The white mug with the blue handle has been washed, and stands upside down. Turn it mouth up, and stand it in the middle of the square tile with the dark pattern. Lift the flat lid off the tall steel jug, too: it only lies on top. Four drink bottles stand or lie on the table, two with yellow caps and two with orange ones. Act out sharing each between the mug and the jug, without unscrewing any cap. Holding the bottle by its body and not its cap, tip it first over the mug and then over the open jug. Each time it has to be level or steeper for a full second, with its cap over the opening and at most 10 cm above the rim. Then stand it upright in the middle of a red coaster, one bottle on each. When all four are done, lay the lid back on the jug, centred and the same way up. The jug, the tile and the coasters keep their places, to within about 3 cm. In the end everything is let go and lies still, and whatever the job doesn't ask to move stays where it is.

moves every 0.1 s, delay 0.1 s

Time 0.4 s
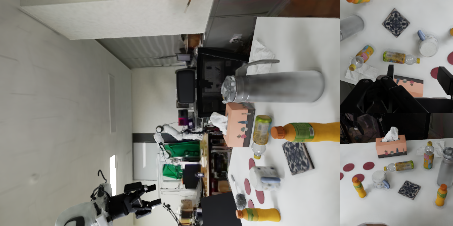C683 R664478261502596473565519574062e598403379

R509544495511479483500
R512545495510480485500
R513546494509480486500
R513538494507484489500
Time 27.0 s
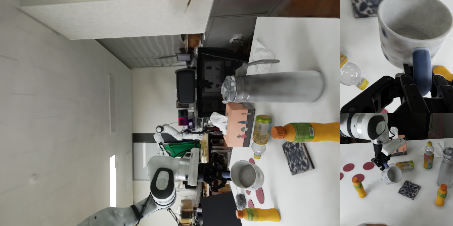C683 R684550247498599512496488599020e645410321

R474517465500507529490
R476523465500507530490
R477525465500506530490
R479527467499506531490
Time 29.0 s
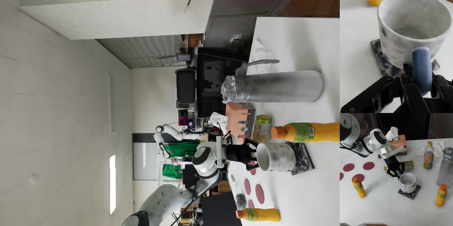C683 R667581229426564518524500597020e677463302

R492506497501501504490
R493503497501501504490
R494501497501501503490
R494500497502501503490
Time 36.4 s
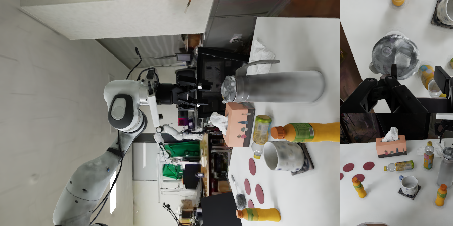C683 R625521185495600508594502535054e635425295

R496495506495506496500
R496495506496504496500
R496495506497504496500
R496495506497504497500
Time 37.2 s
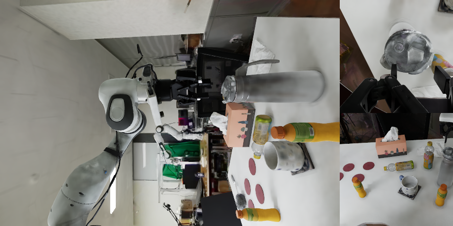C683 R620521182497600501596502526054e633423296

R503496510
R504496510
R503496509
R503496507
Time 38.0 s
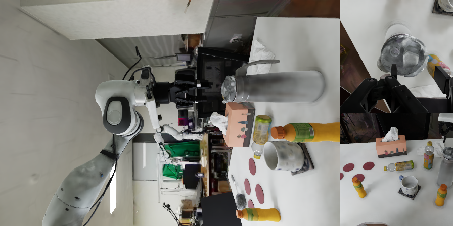C683 R621519184500600501597499525054e633420299

R498501498
R497500498
R498500498
R499501498
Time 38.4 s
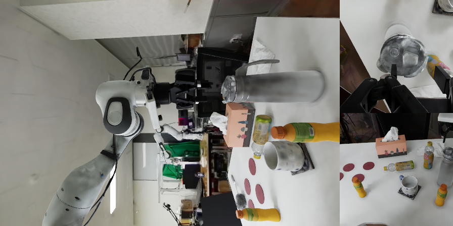C683 R621519185500600501597500525054e633420299

R500501498
R500501498
R500501498
R499501498
R499501498
R499501498
R499501498
R499501498
R500501498
R500501498
R500501498
hold
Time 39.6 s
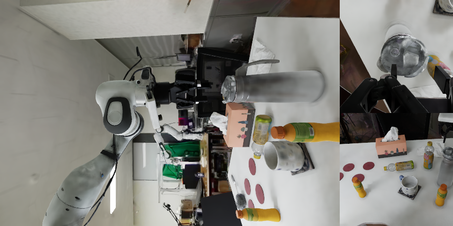C683 R621520184500600501597500526054e633421299

hold
hold
hold
hold
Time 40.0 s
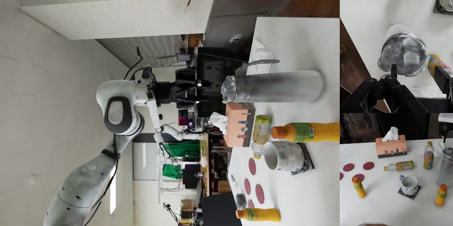C683 R621520184500600500597500526054e633421298

hold
R499509500500499500500
R499517500
R499522500500498500500
R499523500
R499521500
R500517501
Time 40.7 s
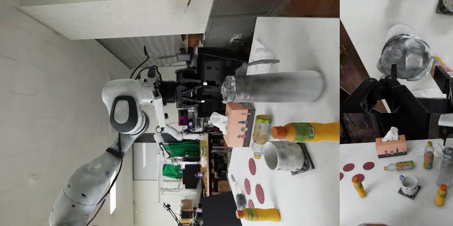C683 R620525183499600501596501527054e634423296

R501514502
R501512502
R501511503
R501511503
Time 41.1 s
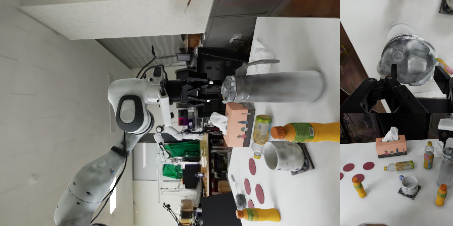C683 R620529183498600501596501527054e635425295

R502509503
R502507503
R502505503
R502503503
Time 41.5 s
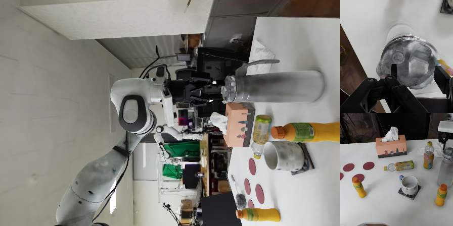C683 R620531183498600501596501527054e635425294

R501502503
R501499503
R501497503
R501496503
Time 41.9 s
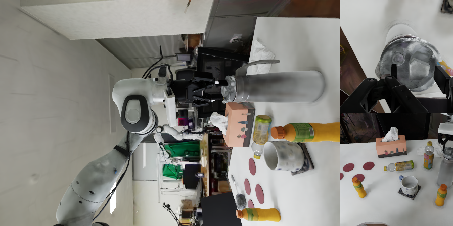C683 R620533183499600501596501527054e634425294

R502496503
R501496503
R501497503
R500498502
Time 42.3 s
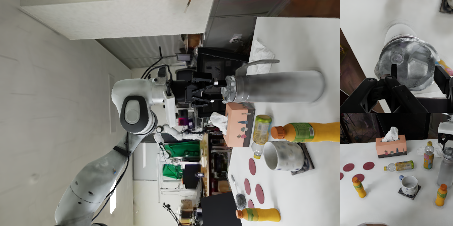C683 R620532183500600500596500527054e634425295

hold
hold
hold
hold
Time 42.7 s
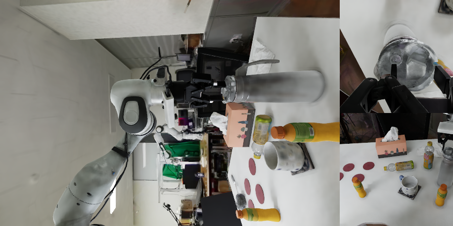C683 R621531184500600500596500527054e634424295

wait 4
R499501499500500500460
R499501499500500500460
R499501499500500500460
R499501499500500500464
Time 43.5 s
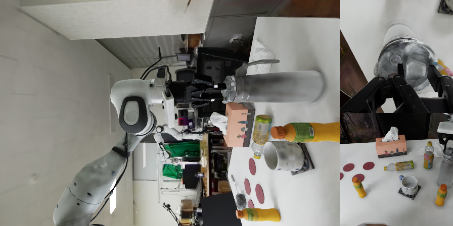C683 R621531184500600500596500527032e634424295

R499501499500500500474
R499501499500500500474
R499501499500500500474
hold
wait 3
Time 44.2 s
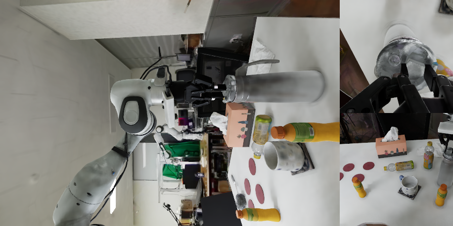C683 R620531184500600500596500527027e634424295

R505494508
R509488516
R515488529498501501490
R520487542496501501490
R522488551495503501490
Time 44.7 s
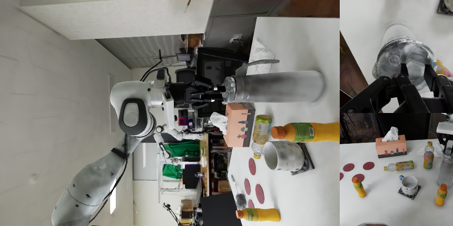C683 R622531186500600499596500528027e634422298

R522491558494505501490
R519494561494506501490
R517497563493507501490
R513497553495506500490
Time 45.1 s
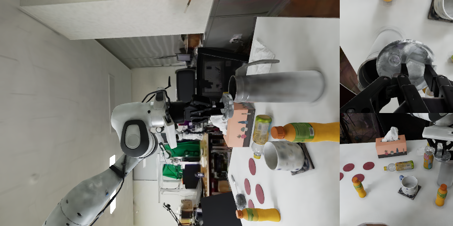C683 R628530196499600493596503527027e634414307

R513499552495506500490
R512500551495507500490
R513502552494508500490
R512501545496507500490
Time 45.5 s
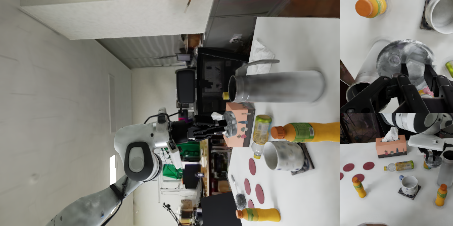C683 R632532209497599488597506523027e632407318

R513503546496507499490
R513504546497508499490
R514507549496509499490
R512504542497508498490
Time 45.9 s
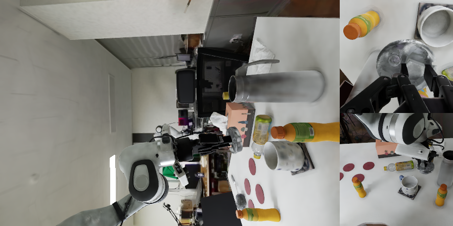C683 R636536222493598483598510517027e629403325

R514507543498508497490
R514508543499509497490
R515511544499510497490
R513508537499508497490
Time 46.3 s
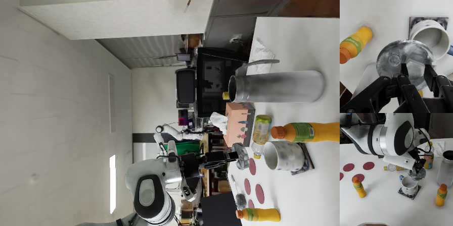C683 R641541233492598482599510511027e627401329

R513512536500509497490
R514515536501510497490
R516519538501511497490
R514515532501509498490
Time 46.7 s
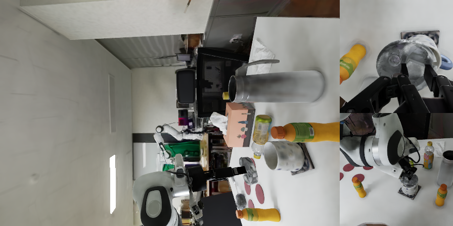C683 R644546242492598482599509505027e627401330

R515521529502509498490
R515526525503510498490
R516533525503512498490
R512531519503511499490
